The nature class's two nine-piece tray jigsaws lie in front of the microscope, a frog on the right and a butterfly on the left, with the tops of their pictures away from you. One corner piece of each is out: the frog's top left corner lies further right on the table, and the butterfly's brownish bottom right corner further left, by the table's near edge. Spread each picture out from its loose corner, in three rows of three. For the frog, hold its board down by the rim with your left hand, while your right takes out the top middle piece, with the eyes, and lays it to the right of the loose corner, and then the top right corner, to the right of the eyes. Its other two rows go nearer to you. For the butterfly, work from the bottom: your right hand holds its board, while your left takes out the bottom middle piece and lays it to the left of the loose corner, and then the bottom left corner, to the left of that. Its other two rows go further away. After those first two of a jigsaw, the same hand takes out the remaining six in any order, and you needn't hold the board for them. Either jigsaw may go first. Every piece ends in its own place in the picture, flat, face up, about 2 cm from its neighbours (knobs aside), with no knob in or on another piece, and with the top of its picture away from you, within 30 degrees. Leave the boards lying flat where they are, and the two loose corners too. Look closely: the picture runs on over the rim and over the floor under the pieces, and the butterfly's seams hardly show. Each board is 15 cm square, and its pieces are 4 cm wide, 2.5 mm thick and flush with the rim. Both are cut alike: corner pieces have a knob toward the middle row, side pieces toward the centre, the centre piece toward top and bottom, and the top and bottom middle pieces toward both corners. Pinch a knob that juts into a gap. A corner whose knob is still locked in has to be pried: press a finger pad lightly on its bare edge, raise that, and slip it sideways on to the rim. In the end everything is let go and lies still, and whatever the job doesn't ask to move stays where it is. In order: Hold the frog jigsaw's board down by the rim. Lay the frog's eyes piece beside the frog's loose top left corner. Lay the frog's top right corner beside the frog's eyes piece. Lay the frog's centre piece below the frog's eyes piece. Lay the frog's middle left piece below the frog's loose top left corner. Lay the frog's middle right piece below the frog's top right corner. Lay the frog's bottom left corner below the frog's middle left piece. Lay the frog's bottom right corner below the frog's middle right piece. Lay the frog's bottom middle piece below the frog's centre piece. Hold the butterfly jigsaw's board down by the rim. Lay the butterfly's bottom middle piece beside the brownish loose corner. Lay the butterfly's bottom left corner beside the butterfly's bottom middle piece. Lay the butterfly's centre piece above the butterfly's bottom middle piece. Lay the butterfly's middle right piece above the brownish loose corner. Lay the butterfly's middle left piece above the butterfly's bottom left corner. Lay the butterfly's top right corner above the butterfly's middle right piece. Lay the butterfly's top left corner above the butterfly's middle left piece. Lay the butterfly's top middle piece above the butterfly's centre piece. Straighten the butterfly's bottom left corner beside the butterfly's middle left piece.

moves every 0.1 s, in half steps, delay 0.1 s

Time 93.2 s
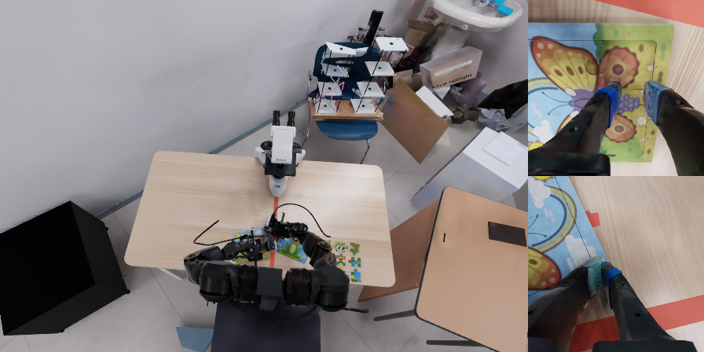C563 R498827348425561524530499595000e549754301 L495827319520598502513500401019e440756294

R502504496
R502504496 L500504500
R502504496 L500508502500502500500
R502504496 L500510502
R502504498 L498508502
R502504496 L498504500
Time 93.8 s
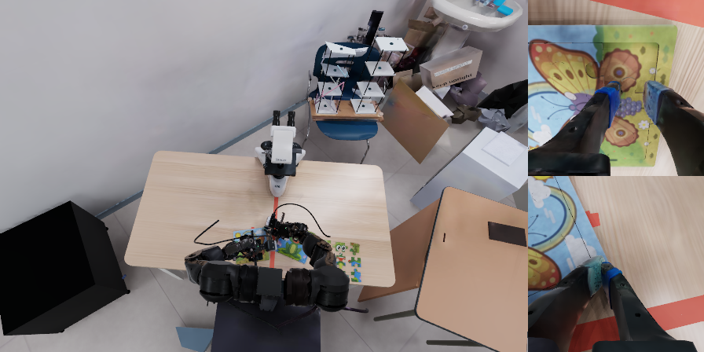C563 R498827348425561524530499595000e549754301 L495828319520598502512500401019e441756294

R502504496 L498504498
R502504496 L498504498
R502502496 L498504498
R502504498 L496504498
R504502496 L496504496
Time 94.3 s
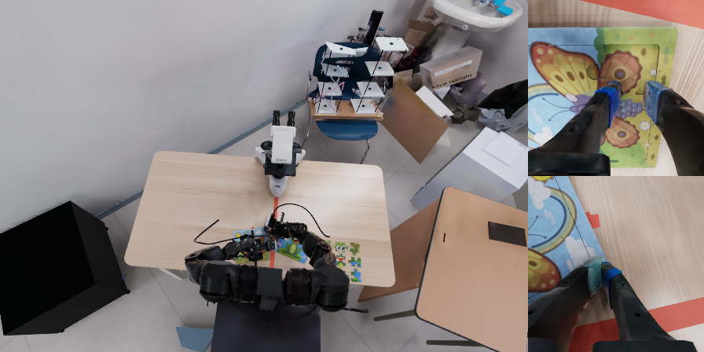C563 R498827348425561524530498595000e548754301 L495828320520598502512500401019e441756294

R506504498 L496504498
R504504498 L496504498
R506504498 L496504498
R504504498 L496504498
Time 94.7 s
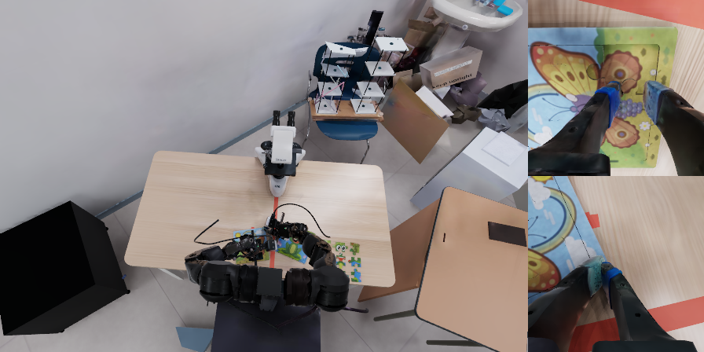C563 R498827348425561525530499595000e548754301 L495828320521598502512500401019e441756294

R504504498 L496504498
R504502498 L496504498498500502494
R504504498 L496504498498500502494
R504502498 L496504498500498502490
R504502498 L496504498500498502492
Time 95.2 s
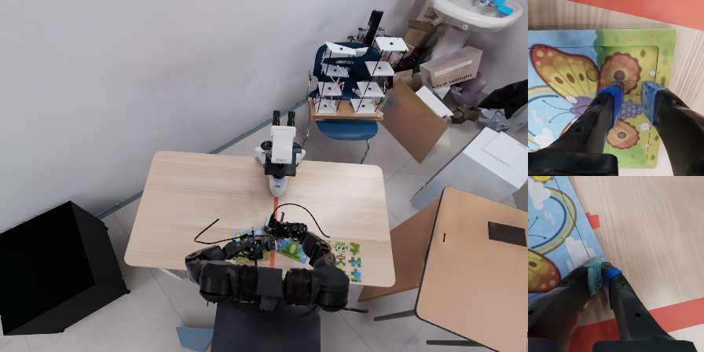C563 R498827348425561525530498595000e548754301 L495828320521598502511499401011e441756294

R504502498 L496502500500498502494
R504502498 L494502500500498502495
R504502498 L494502500500498502495
R504502498 L500498500502500500504
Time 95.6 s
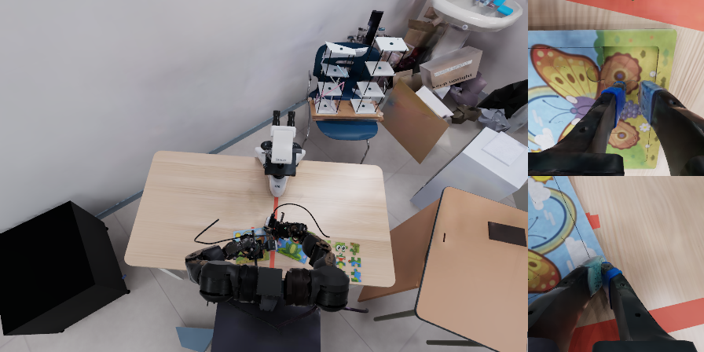C563 R498827348425561525530498595000e548754301 L495828320521598502511499401011e441756294

R504502498 L504492500
R504502498 L508488497
R504502498 L512486495
R504502498 L508484497
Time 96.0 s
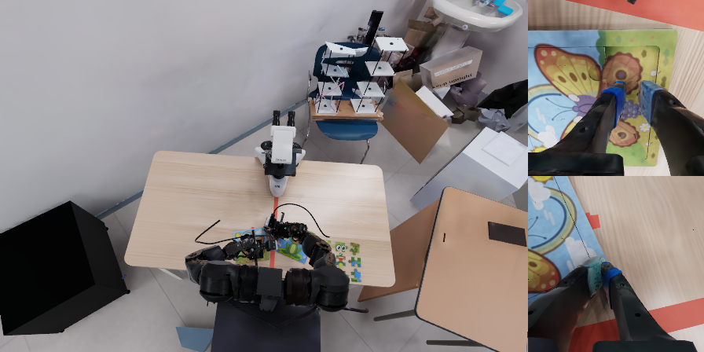C563 R498827348425561525530498595000e548754301 L496827320520598503511501401011e441756294

R504502498 L508482497
R504502498 L484482497500502496500
R504502498 L461482495500504496500
R504502498 L427486490498508498500
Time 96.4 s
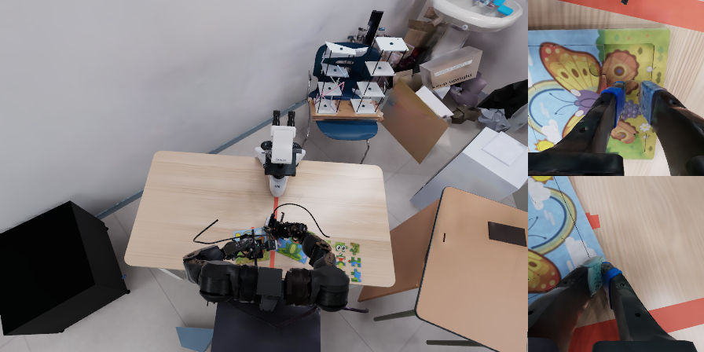C563 R498827348425561525530498595000e548754301 L492824320520598503510501401011e436753293

R504502498 L414488482498510498500
R504502498 L390492480498512500500
R504502498 L382494479498514500500
R504502498 L372498478498512502500
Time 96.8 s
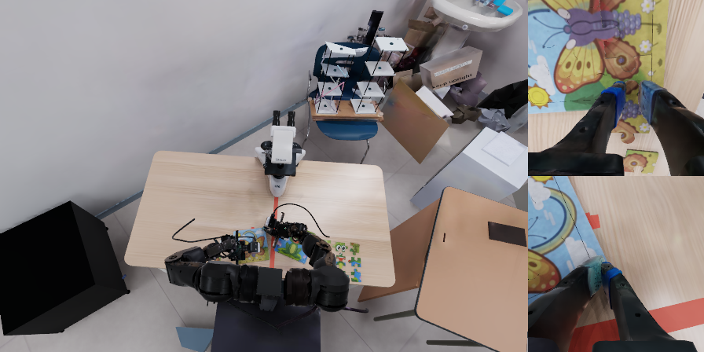C563 R498827348425561525530498595000e548754301 L474823317522598501503501400011e426744290

R504502498 L374500478498512502500
R504502498 L380504477496510502500
R504502498 L390506478496508502500
R504502498 L418510482496506502500
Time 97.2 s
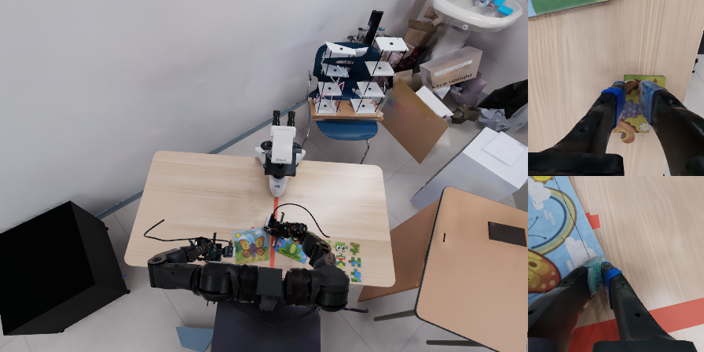C563 R498827348425561525530498595000e548754301 L448823314522598500493502400011e417732286

R504502498 L437514485496504502500
R504502498 L469516490
R504502498 L491516493
R504502498 L508510497
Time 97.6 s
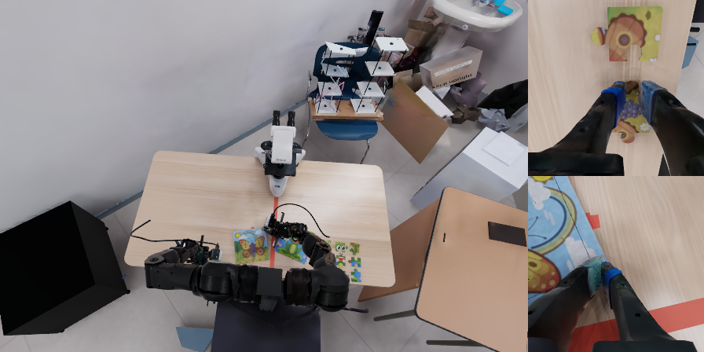C563 R498827348425561525530498595000e548754301 L438826313519598499492500400011e416730285

R504502498 L506506496
R504502498 L504502498
R504502498 L504502498
R504502498 L506500498
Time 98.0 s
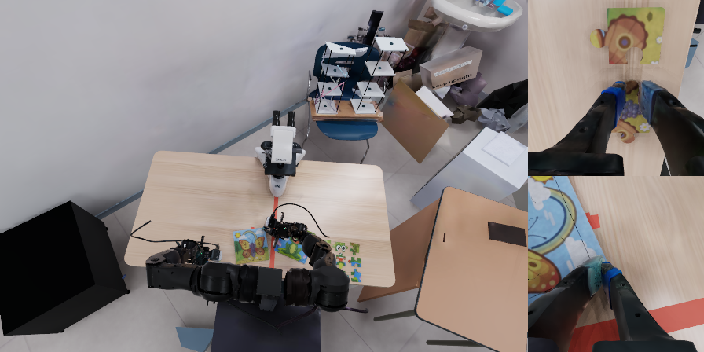C563 R498827348425561525530498595000e548754301 L438827313519598498492500400011e417731285

R504502498 L506500498
R504502498 L506500498
R504502498 L506500498
R504502498 L506500496
R504502498 L504500498
R504502498
R504502498
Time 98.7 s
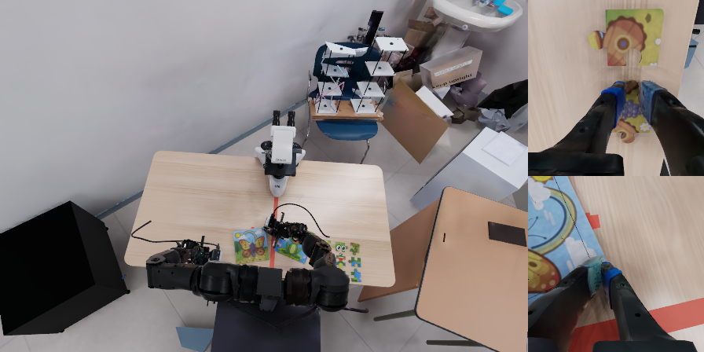C563 R498827348425561525530498595000e548754301 L439827312519598498492500400011e417731285

R504502498
R504502498 L500502500
R504502498 L500506498
R504502498 L500506496500500500514
R504502498 L496502498500500502509
R504502498 L494488498
R504502498 L494476500
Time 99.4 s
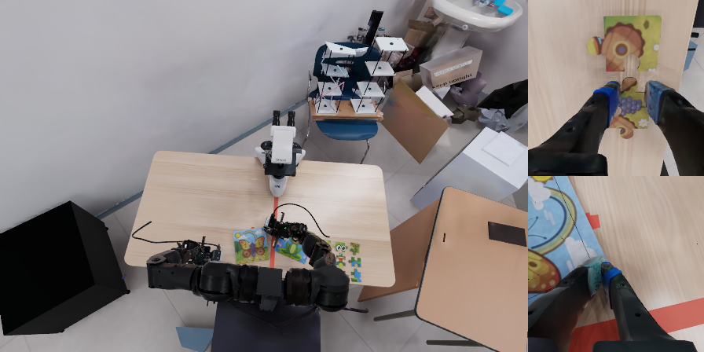C563 R498827348425561525530498595000e548754301 L440827312520598498491500400020e417731285

R504502498 L506476502500488500500
R504502498 L514480503500476500500
R504502498 L530486502500462498540
R504502498 L536488503500450500540
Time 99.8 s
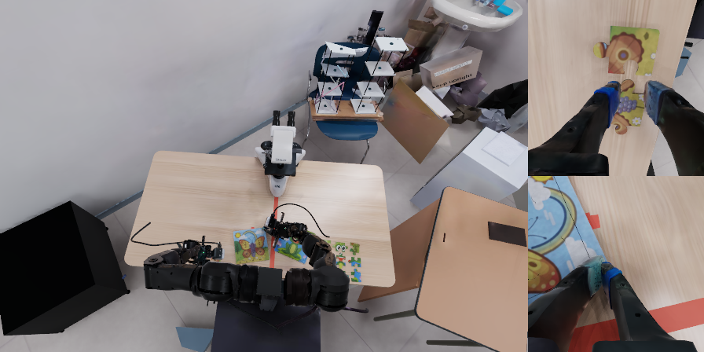C563 R498827348425561525530498595000e548754301 L442824312521598500505499400027e416729284

R504502498 L544490505500440500531
R504502498 L552492504500432500513
R504502498 L558494504500424500500
R504502498 L568496503500420496500
